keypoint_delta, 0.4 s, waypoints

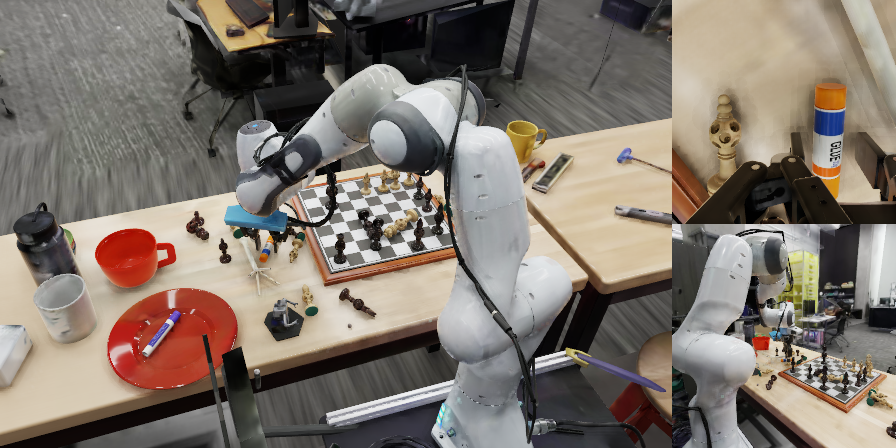R -168 951 1047, 0 100 1, -98 0 19, 43. Camera 965, 0 64 77, 100 0 0

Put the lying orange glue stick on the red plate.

R500498499459500508544500492
